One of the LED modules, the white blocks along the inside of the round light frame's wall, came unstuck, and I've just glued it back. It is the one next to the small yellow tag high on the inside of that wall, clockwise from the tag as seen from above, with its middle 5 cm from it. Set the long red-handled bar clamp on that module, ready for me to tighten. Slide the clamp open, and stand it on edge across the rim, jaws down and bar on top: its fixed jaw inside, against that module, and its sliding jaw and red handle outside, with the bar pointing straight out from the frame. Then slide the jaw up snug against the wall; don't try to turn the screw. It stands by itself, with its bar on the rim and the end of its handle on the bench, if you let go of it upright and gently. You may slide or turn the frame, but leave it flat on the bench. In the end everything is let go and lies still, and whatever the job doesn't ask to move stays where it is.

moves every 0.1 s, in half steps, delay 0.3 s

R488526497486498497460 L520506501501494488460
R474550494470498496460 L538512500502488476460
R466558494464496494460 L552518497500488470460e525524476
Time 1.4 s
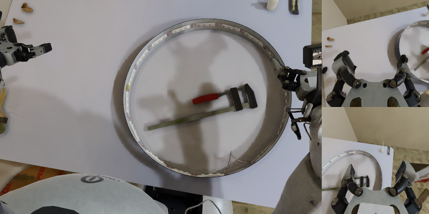C572 R548638313490525596599501510121e522665196 L378636338533559574591499459121e338644229

R464554494466496494460 L552518497500488468460e524522474
R466554494466496494460 L550518495500490470460
R466556494466494494466e564478502 L552520495500488470470
R468556496466494494481e576470503 L550518497500488470486
R467564492461494492493 L552518497500488470495
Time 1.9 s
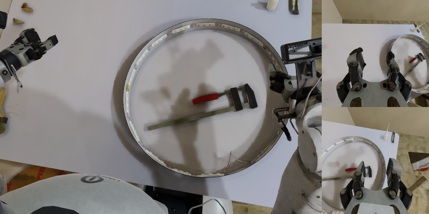C572 R540654310490556582599500512044e529663198 L390639338538547579592474471042e346650225

R465562492463496492500 L550516497502488470500
R468558494466496494500e552472533 L554518495502488470500
R466558494464496494500e588446530 L552520495500488468500
R472560494463496492500 L552518495500488468500
R473560492463494492500 L550518497500488470500
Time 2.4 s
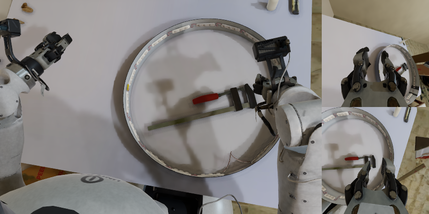C572 R532668308490578562599501515031e541657203 L400642338539536585586453480032e359657219

R473560492463494492500e574420563 L550520497498488470500
R490534497478496493500e553436543 L532514496499494482500
R494528498482498493500 L528514496499494484500
R486532499478500495500 L528512500501492482500
R480536497478498495500e513462551 L534516498499494480500
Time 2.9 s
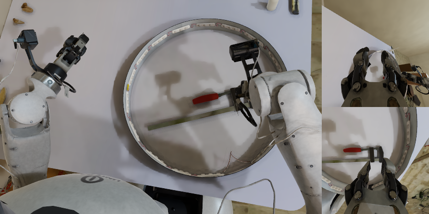C572 R525682305492593536598501519031e557643213 L412645338539526588574434487032e373661211

R496518500488498495500 L520510497499496488500
R498514500492498497500 L516508497499496492500
R494516498490500499500 L516506499499496490500
R490518497488500499500e504478528 L518508499499496490500
R494514500490500499500e506476526 L514506499499498492500
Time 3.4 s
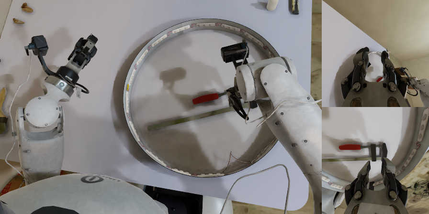C572 R522689305495597523598501520031e560635222 L416646338536520591566425490032e381661208

R498510502494500496500 L512506497500498494500
R498510500494500496500 L510506497500498494500
R494512498492498499500 L512508497500498494500
R496512500492500499500e503478520 L510506499500498494500
R498508500e507474518 L510504499
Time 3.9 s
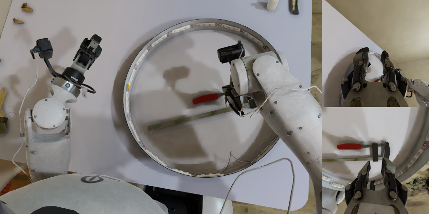C572 R520692304496599515598501520031e560632227 L419647338535518592561421492032e384661206

R504502502 L506502498
hold
hold
hold
hold
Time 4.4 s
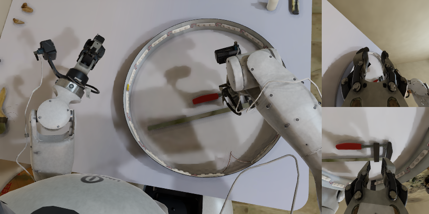C572 R519694304496599511598501520031e561629230 L421648338535517592559419493032e385661206

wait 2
L502496502502498496500e492500503
L504486504505498492500e464502508
L508484503505498490500e429500517
L506492502503498488500e409496524
L504506498499498490500e405488526
L496522496494496496500e417486525
L496520498e445488520
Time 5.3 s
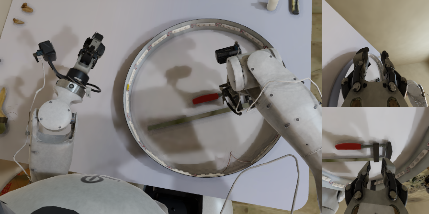C572 R519694304496599511598501520031e561629230 L422645338533510594551414492032e376660207

L500508500e477494510
hold
hold
hold
hold
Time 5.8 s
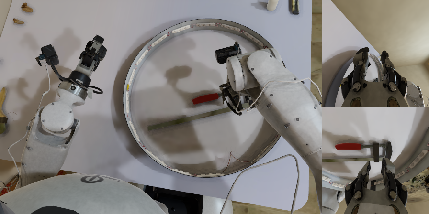C572 R519694304496599511598501520031e561629230 L421648338532513594549413495032e362658212

Le475492514
Le450484527
Le438478536
Le440474538
Le444472540
Le447470541
Le449466543
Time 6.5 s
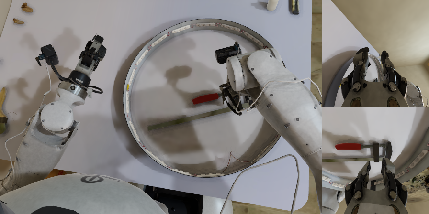C572 R519694304496599511598501520031e561629230 L421648338531512594549413495032e353654217

Le453464543
Le457462545
Le459458547
Le463456548
Le467454548
